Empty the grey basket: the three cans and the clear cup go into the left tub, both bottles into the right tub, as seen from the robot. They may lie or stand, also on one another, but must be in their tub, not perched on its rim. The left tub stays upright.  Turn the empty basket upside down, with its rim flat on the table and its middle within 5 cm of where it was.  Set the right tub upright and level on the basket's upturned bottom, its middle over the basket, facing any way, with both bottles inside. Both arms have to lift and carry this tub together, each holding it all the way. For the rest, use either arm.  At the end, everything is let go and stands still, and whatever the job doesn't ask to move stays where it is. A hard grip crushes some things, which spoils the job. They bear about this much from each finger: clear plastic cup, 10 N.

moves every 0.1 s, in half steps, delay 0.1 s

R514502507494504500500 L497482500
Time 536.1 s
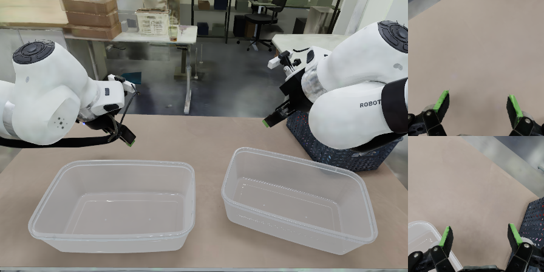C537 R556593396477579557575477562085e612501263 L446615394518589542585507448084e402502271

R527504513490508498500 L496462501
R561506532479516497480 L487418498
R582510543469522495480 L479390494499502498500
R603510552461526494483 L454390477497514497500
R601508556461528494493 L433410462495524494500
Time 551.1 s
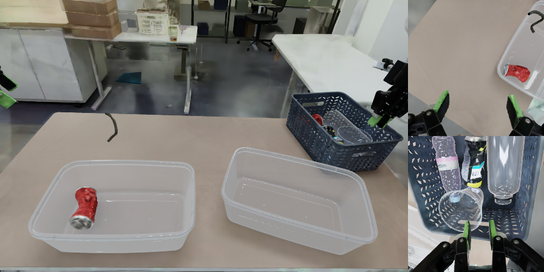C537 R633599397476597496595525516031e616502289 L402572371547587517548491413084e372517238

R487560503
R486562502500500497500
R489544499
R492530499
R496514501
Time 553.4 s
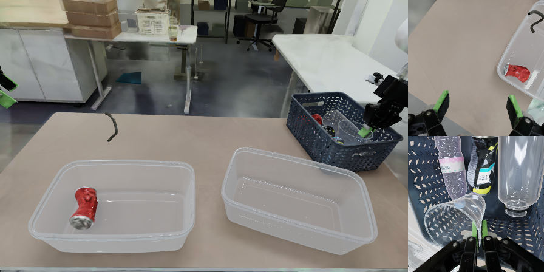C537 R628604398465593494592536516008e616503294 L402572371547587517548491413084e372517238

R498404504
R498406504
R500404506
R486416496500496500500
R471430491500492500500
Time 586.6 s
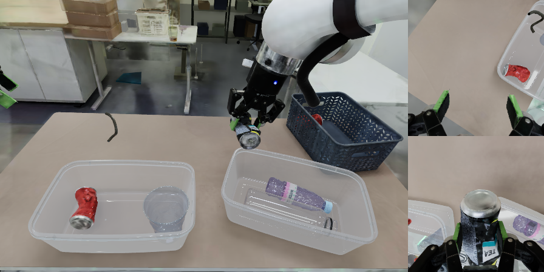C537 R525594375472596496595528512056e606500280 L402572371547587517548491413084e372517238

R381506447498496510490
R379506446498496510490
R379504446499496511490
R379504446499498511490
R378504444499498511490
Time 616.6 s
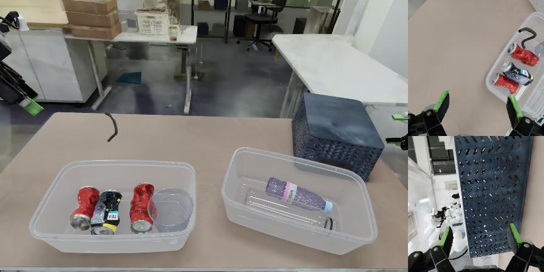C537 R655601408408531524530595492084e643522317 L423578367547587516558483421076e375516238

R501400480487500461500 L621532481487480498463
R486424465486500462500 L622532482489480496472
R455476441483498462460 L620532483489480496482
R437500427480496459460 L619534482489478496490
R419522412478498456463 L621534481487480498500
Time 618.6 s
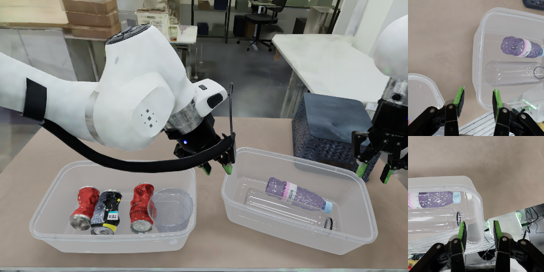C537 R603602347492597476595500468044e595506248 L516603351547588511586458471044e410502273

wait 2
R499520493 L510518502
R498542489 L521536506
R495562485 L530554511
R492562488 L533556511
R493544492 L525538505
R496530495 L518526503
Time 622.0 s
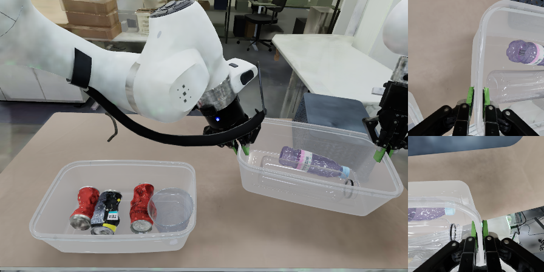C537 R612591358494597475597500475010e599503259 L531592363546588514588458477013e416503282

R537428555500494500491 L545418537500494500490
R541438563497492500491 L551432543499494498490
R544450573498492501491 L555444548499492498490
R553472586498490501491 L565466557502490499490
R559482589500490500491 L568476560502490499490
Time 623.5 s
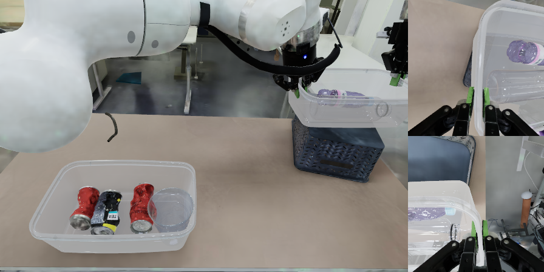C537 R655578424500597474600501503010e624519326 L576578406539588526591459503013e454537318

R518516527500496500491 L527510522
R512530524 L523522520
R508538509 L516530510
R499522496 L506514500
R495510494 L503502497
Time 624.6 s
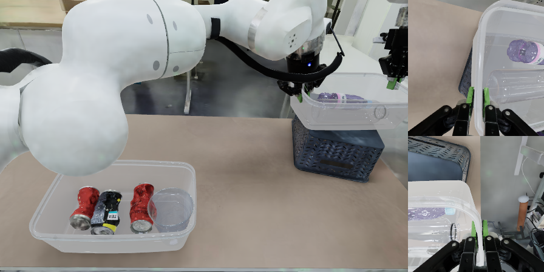C537 R657584428501597474600500505010e626525331 L579584409539588527591459504013e459545321

R499508498 L506502500
R499506498 L506500500
R499506498 L506502500
R499506498 L506502500
R499506498 L506502500
R499506498 L506502500
R499506498 L506502500
R499506498500502500530 L506502500502500499530
R499506498500502500530 L506502500502500499530
R499506498500500500529 L506502500502500499530
R503500497500500500519 L501504502500500500527
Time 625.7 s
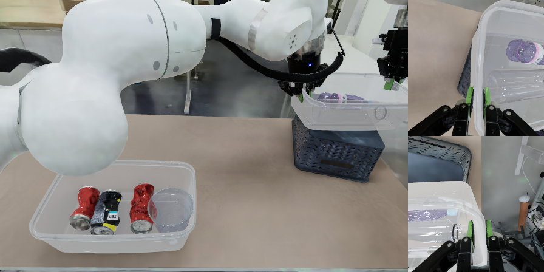C537 R656585428501597474600500504029e626525331 L580584408540587527590457504024e459545321

R506496498500500500510 L495502504498500501519
R507498496 L497500503498500501510
R506498498
R507498499
R507498499
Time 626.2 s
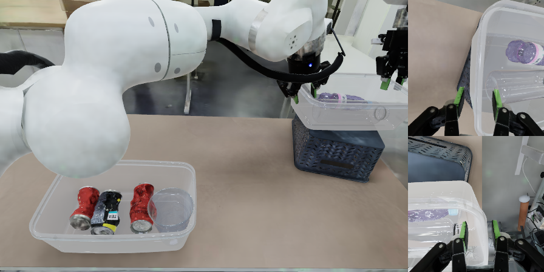C537 R656585428501597474600500504039e626525332 L580584409540588527591458504043e459546321

R507500499
R507500496
R507498496
R507498496
R507498496
R506498498
R506498498
R507492499 L496492498
R507486499 L493484495
R507464505 L481464487
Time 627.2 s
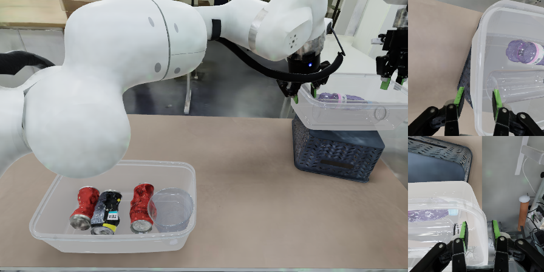C537 R656583428501597474600500504039e626525332 L579583409540588527591458504043e458543320

R505448509 L472452479
R499442490 L458444470
R495450467 L453448464
R490460443 L449454459
R487464432 L446456459
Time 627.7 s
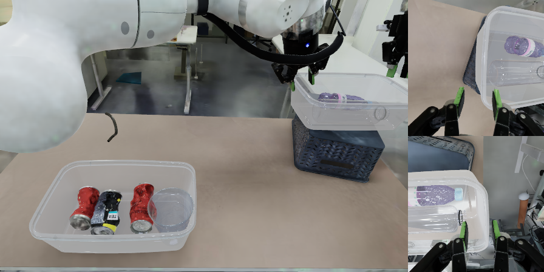C537 R654571424501596474600500505039e625524330 L569569402539588527591458504043e450530315

R492480448 L460470469
R498490467 L475482477
R504500489 L494498490
R506500495 L499502496
R506498498
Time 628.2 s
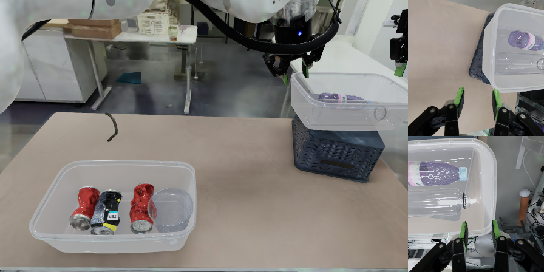C537 R652568416501597474600500505039e622515321 L564564397539588527591458504043e443521310

R506498498
R506500498
R507500496
R507500496
R507498499
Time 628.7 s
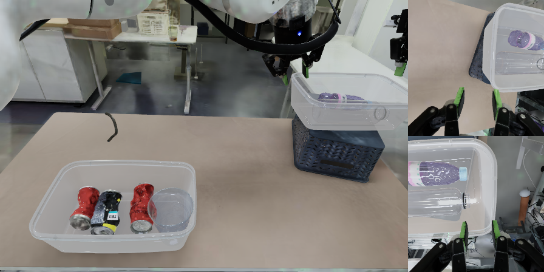C537 R652568416501597474600500504039e622515321 L564564397540588527591458504043e442521310

R507498499
R506498498
R506498498
R506498498
R506498498
R506498498
R506498498
R506500498
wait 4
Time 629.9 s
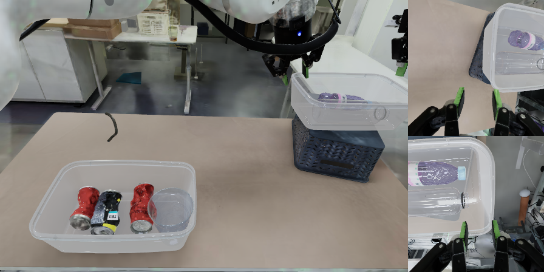C537 R652568416501597474600500504039e622515321 L564564397540588527591458504043e442521310

hold
hold
hold
hold
hold
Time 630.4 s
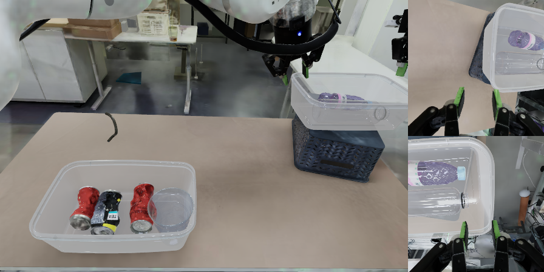C537 R652568416501597474600500504039e622515321 L564564397540588527591458504043e442521310

done
